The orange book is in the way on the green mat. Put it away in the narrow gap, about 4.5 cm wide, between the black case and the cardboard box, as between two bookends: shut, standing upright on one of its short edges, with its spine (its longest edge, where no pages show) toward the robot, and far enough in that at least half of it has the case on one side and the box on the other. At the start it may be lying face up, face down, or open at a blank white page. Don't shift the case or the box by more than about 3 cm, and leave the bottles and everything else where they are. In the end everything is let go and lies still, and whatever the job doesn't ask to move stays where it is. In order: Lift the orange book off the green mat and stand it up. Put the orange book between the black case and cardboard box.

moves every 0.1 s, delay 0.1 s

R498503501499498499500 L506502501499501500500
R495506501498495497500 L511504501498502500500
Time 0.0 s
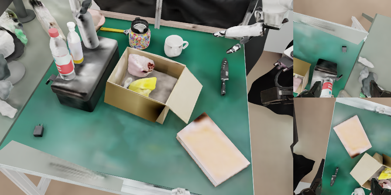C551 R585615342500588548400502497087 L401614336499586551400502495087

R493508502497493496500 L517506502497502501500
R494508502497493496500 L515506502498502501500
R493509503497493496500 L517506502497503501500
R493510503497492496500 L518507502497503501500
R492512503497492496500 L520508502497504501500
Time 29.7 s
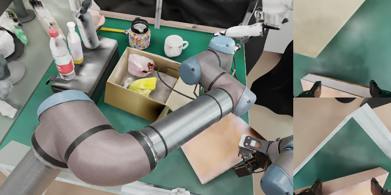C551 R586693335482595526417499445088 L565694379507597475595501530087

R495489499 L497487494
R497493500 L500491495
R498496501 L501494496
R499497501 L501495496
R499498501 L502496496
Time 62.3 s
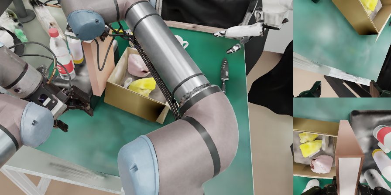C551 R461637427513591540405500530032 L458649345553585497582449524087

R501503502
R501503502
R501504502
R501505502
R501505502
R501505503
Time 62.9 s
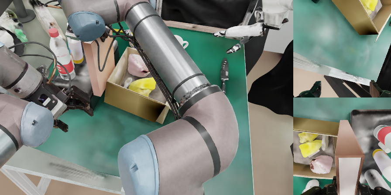C551 R461638427513590540405500530032 L458649345553585497582449524087

R501505503
R501505503
R501505502
R501505502
R501505502
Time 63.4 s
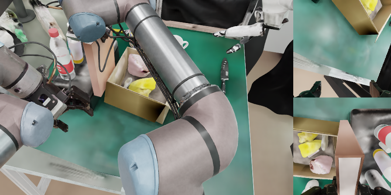C551 R462639428513590540405500530032 L458649345553585497582449524087

R501505502
R501505503
R501505502
R501504502
R501504502
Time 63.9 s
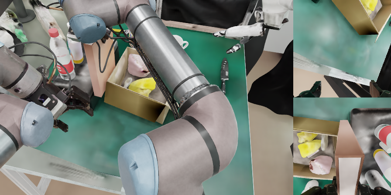C551 R462640428513590540405500530032 L458649345553585497582449524087

R501505502
R501505503
R501505503
R501505503
R501505502
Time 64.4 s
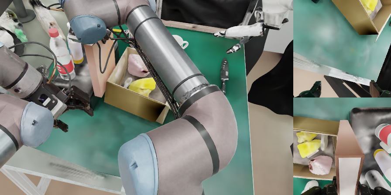C551 R462641429513590540405500530032 L458649345553585497582449524087

R502505502
R502505502
R502505502
R501504502
R501504502
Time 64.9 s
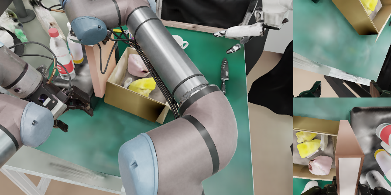C551 R462642429513591540405500530032 L458649345553585497582449524087

R501505503
R501505503
R501505503
R501504502
R501504502
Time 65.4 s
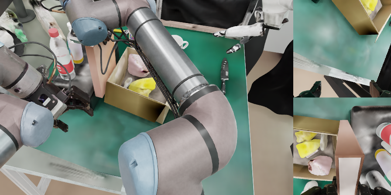C551 R462643430513590540405500530032 L458649345553585497582449524087

R501505502
R501505502
R501505502
R501505502
R501505502
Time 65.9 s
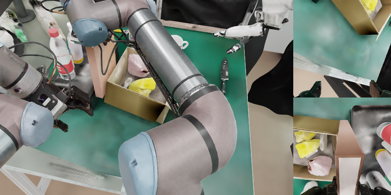C551 R462644430513590540405500530032 L458649345553585497582449524087

R501505502
R501505503
R501505503
R501505503
R501505502
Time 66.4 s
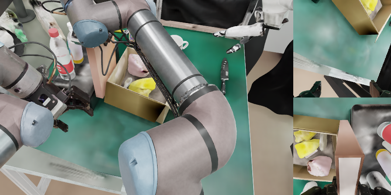C551 R463646431513591540405500530032 L458649345553585497582449524087

R501505502
R501505502
R502505502
R502505502
R501504502
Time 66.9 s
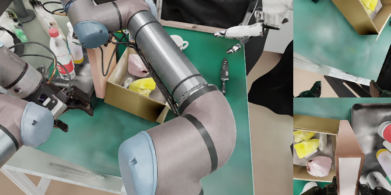C551 R463647431513590540405500530032 L458649345553585497582449524087

R501504502
R501504502
R501504503
R501505503
R501505503
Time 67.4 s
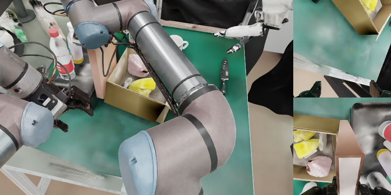C551 R463648432513591540405500530032 L458649345553585497582449524087

R501505502
R501505502
R501505502
R501505502
R501505502
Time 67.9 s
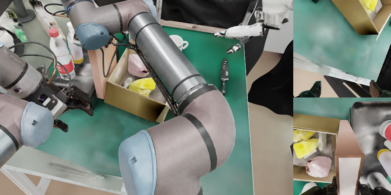C551 R463649432513590540405500530032 L458649345553585497582449524087

R501505502
R502505503
R502505503
R502505503
R501505502
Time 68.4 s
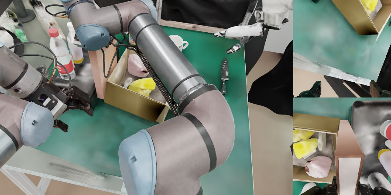C551 R463650433513590540405500530032 L458649345553585497582449524087

R501504502
R501504502
R501504502
R501505502
R501505502
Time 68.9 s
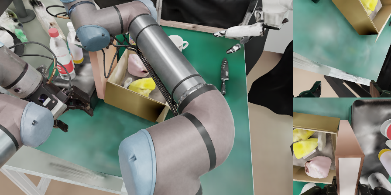C551 R463651434513590540405500530032 L458649345553585497582449524087

R501505502
R501505502
R501505502
R501505503
R501505503
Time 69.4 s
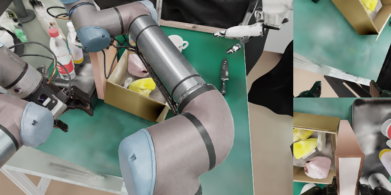C551 R463652434513590540405500530032 L458649345553585497582449524087

R501505503
R501505502
R501504502
R501504502
R502505502
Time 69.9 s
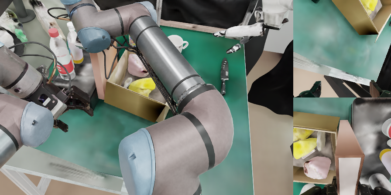C551 R464653435513590540405500530032 L458649345553585497582449524087

R502505502
R501505502
R501505502
R501505502
R501505502
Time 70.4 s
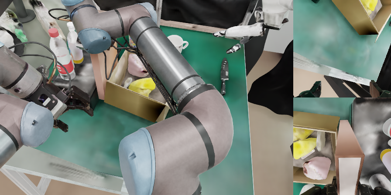C551 R464654435513590540405500530032 L458649345553585497582449524087

R501505502
R501505502
R501505502
R501505502
R501505502
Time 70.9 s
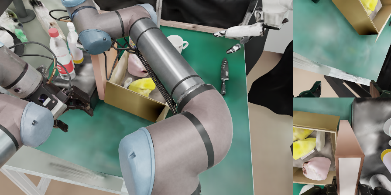C551 R464655436513590540405500530032 L458649345553585497582449524087

R501505502
R501505502
R501505502
R501505502
R501504502
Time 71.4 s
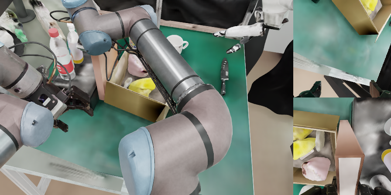C551 R464656436513590540405500530032 L458649345553585497582449524087

R501504501
R501504501
R501505501
R501505500
R501506500
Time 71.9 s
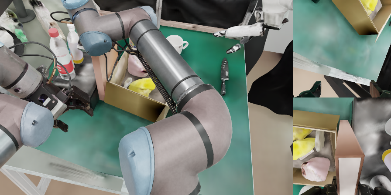C551 R464657436513590540405500530032 L458649345553585497582449524087

R501506500
R501505500
R501504501
R501504501
R501504501
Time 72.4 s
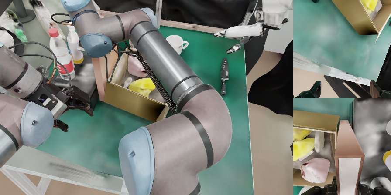C551 R464659436513591540405500530032 L458649345553585497582449524087

R500504501
R500505500
R500505500
R500505500
R500505500
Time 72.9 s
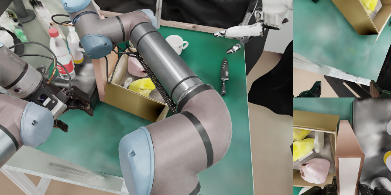C551 R464660436513591540405500530032 L458649345553585497582449524087

R500505500
R501505500
R501505500
R500505500
R500505500
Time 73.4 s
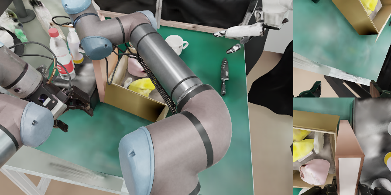C551 R464661436513591540405500530032 L458649345553585497582449524087

R500504500
R500503500
R500502500
R500502500
hold
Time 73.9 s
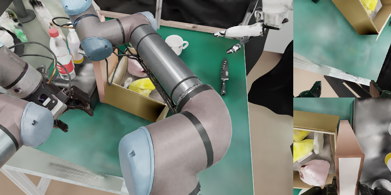C551 R464662436513591540405500530032 L458649345553585497582449524087

hold
R501501500500500500527
R501500501500500500527
R501500500500500500527
R501500500500500500527
R500500500500500500524
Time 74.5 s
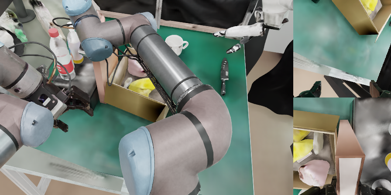C551 R464662436513591540405500530044 L458649345553585497582449524087

R500499500500500500506
hold
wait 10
R499491496
R497482491
R495462483
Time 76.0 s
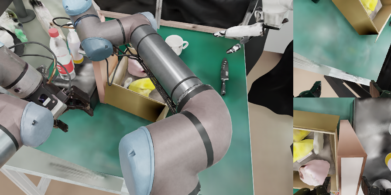C551 R464662436513591540405500530059 L458649345553585497582449524087

R492443475
R490431470
R489423466
R490429469
R492438472
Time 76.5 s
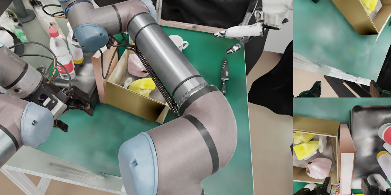C551 R462646429513591540405500530059 L458649345553585497582449524087

R495456480
R497472487
R498484493
R499492496
R500496498
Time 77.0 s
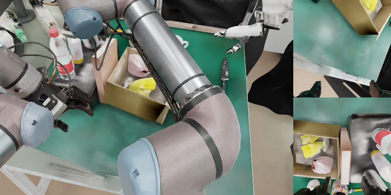C551 R460633424513591540405500530059 L458649345553585497582449524087

hold
hold
R500502502
R500503502
R500503502
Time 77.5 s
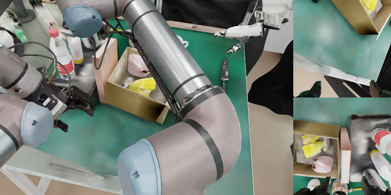C551 R460632423513590541405500530059 L458649345553585497582449524087

R500503502
R500504501
R500504501
R501503501
hold
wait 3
